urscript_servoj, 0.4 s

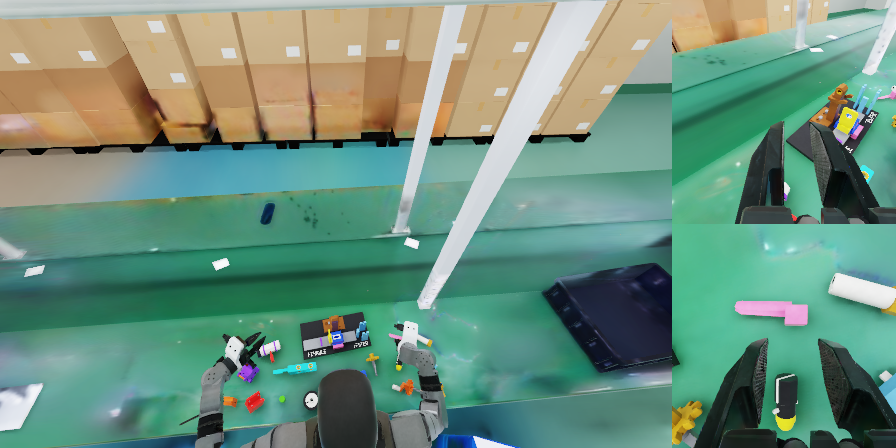R joints -19 -33 -12 -9 95 69 -70, 281 -243 60, 47 -17 -87, -33 -94 0, 34. L joints 16 73 27 -2 -64 9 -52, 283 254 234, 74 -63 -23, -65 -76 0, 17. Camera -47 25 1129, 66 -4 -75, -7 -100 -1
servoj([-0.3283, -0.5746, -0.2028, -0.1559, 1.6557, 1.2122, -1.2251]) # right
rq_move(149) # right
servoj([0.2722, 1.2734, 0.4705, -0.0383, -1.1161, 0.1657, -0.9040]) # left
rq_move(203) # left

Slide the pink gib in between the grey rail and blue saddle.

servoj([-0.3294, -0.5848, -0.2155, -0.1472, 1.6629, 1.2113, -1.2309]) # right
rq_move(151) # right
